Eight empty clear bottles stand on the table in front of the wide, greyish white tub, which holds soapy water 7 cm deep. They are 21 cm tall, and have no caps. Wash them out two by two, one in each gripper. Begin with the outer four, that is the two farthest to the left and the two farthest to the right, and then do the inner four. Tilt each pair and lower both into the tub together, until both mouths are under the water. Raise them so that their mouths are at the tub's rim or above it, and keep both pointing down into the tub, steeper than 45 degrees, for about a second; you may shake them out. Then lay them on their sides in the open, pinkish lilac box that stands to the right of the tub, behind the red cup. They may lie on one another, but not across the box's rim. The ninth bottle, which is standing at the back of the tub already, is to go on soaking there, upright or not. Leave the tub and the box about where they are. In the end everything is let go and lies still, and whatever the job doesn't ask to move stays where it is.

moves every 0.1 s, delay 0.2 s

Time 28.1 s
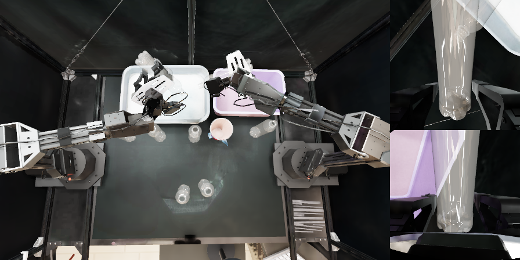C580 R547661337514580559536551422050 L468642331494536593574439528050

R554556490488522517490 L554499485515492472490
R544558493490513510490 L553498485515493471490
R529564499495502502490 L550498486515496472490
R521567505499496497490 L545497488514497474490
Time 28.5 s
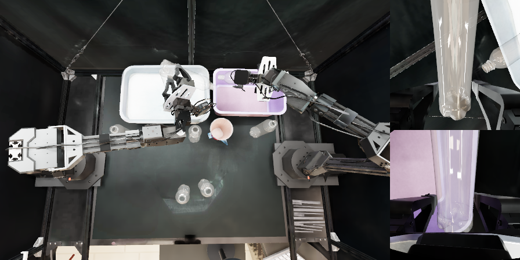C580 R568675334506589544495544411050 L487642326492522597545414523051

R512564505500495495490 L538497489512499478490
R508559502499498497490 L533497490511499480490
R506551499 L525496493509500483490
R506547498497501498490 L520496494508500486490
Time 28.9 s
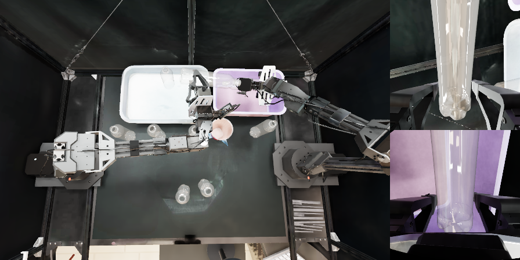C580 R574692337505589546499546411050 L503642323493509599518402510051

R507539498496502498490 L513495495505501490490
R507534496496502498490 L509496496504501493490
R507526495496502498490 L504496497502500495490
R507520494496502499490 L502496498502500497490
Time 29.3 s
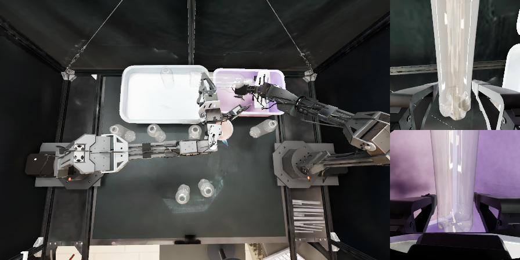C580 R574702338504588547500547412050 L509642321494502600505400502051

R507516494496502499490 L501496498501500497490
R507517493495502498490 L501496498501501497490
R507516494496502499490 L500497498
R507515494496502499490 L500497498
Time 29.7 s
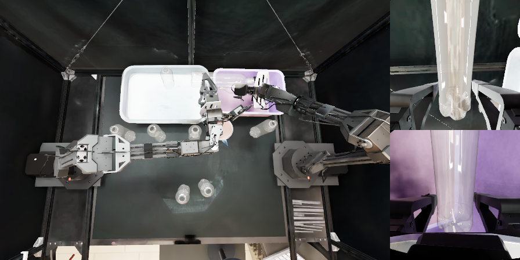C580 R574704338504588548500548412050 L510642321494501600503400502051

R505511495497502499490 L500496498
R503507496 L500497499
R502505498 L499497499
R500502499 L498498500
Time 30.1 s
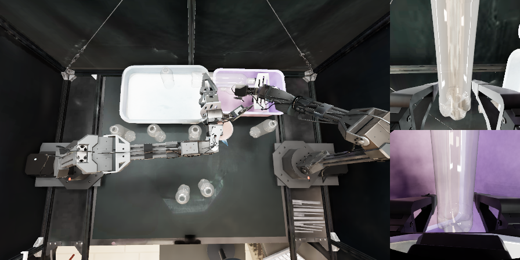C580 R575707337506589545499545411050 L510642321494501600501400501051

R501501499 L499498500
L499497500
L499497500
L499497500
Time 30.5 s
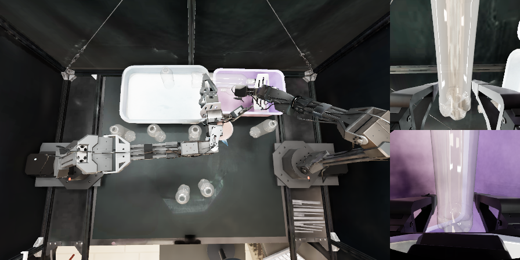C580 R575708337506589544499544410050 L510642321495501600502400501050

L499497500
L499497500
hold
hold
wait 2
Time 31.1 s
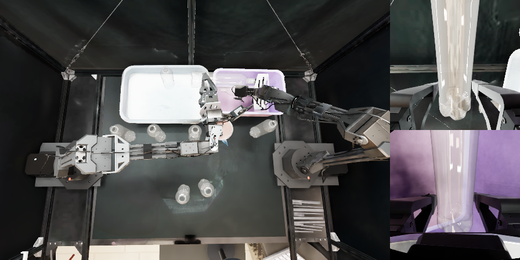C580 R576708337507590544499544410050 L510641321495501600501400501050

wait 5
R499500500500500500514
R500500501500500500510
R500500500500500500507
hold
hold
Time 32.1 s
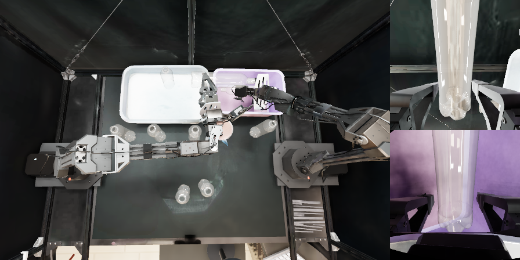C580 R576708337507590544499544410060 L510641321495501600501400501050

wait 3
R503494499
R505488499
R511473498500501501500
R516463495
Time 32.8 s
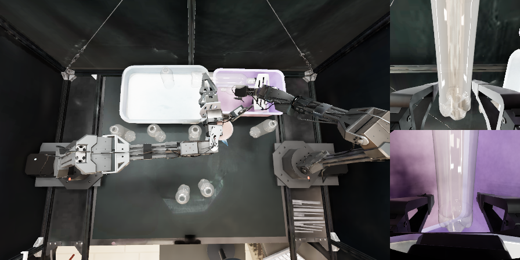C580 R576707337506590544499544410059 L510641321495501600501400501050

R515459493494514506500
R511460489487526511500
R502457487482535516500
R495453486479540519500
